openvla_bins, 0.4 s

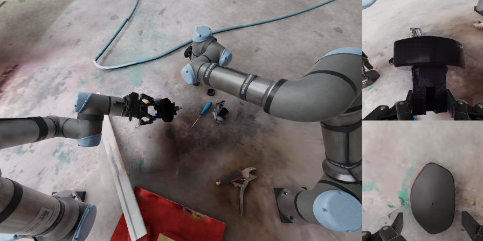R 88 -241 934, 0 40 92, 92 -37 16, 88. L -100 -40 720, 82 8 56, 1 99 -15, 52. Camera 785, 0 -39 -92

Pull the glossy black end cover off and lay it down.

129 112 86 128 128 128 255 149 111 135 127 86 123 34
